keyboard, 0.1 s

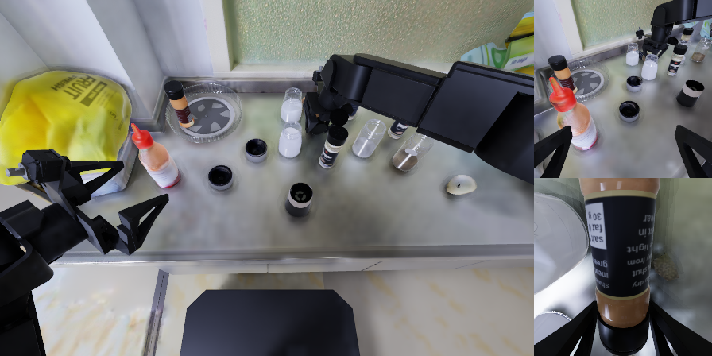R 138 473 428, -14 99 -1, 98 14 17, 49. L -191 318 174, 53 35 77, 82 1 -57, 99. Base. Camera 488, 1 86 50, 100 -1 0

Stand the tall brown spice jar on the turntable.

R> r3 w2
